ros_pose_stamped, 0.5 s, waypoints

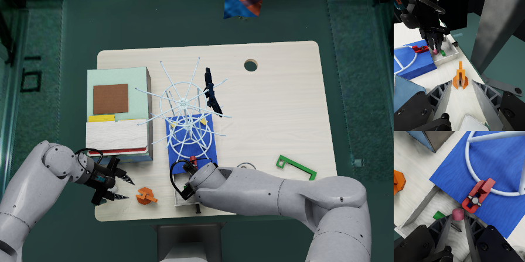R 260 -39 27, 17 15 -97, 64 -77 -1, 21. L 232 165 93, -29 -64 -71, -91 41 0, 39. Camera 149 -38 1163, 23 -1 -97, -5 -100 0
right_pose: {position: {x: 0.2605, y: -0.0390, z: 0.0269}, orientation: {x: -0.934, y: -0.339, z: -0.107, w: 0.043}}
right_gripper: {position: 0.0213}
left_pose: {position: {x: 0.2316, y: 0.1649, z: 0.0930}, orientation: {x: 0.502, y: -0.776, z: 0.206, w: 0.322}}
left_gripper: {position: 0.0389}

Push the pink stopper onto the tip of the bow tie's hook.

right_pose: {position: {x: 0.2432, y: -0.0674, z: 0.0929}, orientation: {x: -0.923, y: -0.319, z: -0.180, w: 0.115}}
right_gripper: {position: 0.0000}
left_pose: {position: {x: 0.2315, y: 0.1648, z: 0.0929}, orientation: {x: 0.502, y: -0.776, z: 0.205, w: 0.322}}
left_gripper: {position: 0.0397}
